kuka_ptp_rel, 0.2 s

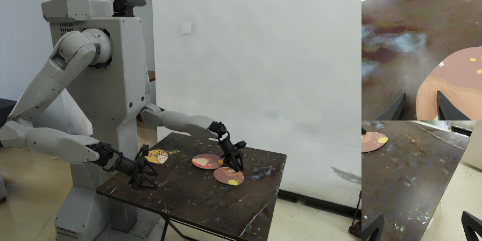R joints 38 -22 -21 123 -14 -28 32, 388 -354 133, 78 35 -52, 41 -91 0, 89. L joints 8 4 -15 -83 -11 42 25, 647 39 15, 60 -40 -69, -54 -84 1, 35. Camera 766 -1130 677, -32 89 -34, 94 34 0

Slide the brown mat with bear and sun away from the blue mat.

L: PTP_REL {A1 -1.49, A2 -1.39, A3 -1.09, A4 -1.64, A5 -0.60, A6 0.87, A7 -1.57}
L: GRIP(34.0)
